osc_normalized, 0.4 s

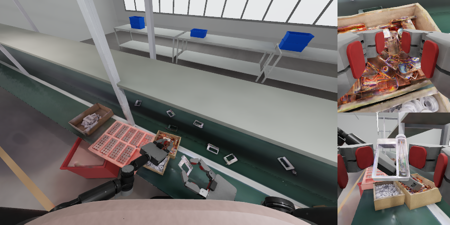R 292 -95 236, 61 78 16, 79 -61 -3, 33. L 520 -4 59, 66 -46 -59, -59 -80 -3, 35. Base. Camera 80 2 879, 69 -1 -73, 0 -100 1

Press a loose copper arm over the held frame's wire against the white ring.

[0.000, 0.000, 0.000, 0.000, 0.000, 0.000, 0.55, 0.015, -0.012, -0.013, 0.000, 0.000, 0.000, 0.35, 0.000, 0.000, 0.000]
